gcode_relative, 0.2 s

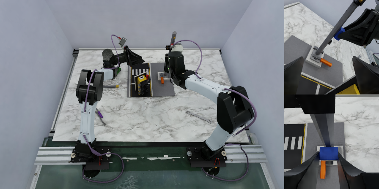R 479 -127 166, 92 1 -40, 1 -100 -1, 28. L 513 37 179, 25 -96 14, -81 -13 57, 85. Camera -108 40 840, 49 -1 -87, -1 -100 0

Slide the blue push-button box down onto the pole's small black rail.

T1 G91 G1 X-0.4 Y1.0 Z-1.3 A0.0 B0.3 C0.1 S0.0
T2 G91 G1 X0.0 Y0.0 Z0.0 A0.0 B0.0 C0.0 S86.0
